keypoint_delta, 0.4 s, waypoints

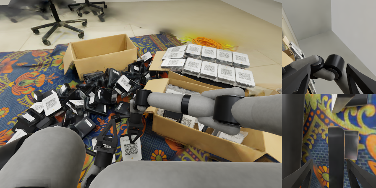R -34 616 305, -17 85 -50, -15 48 87, 52. L -95 433 267, 18 -41 89, 12 -89 -44, 54. Base. Camera 737, 1 72 69, 100 -2 0

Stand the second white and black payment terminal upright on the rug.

R502478512501498495498502503 L500500500499504502501496499 B500500500
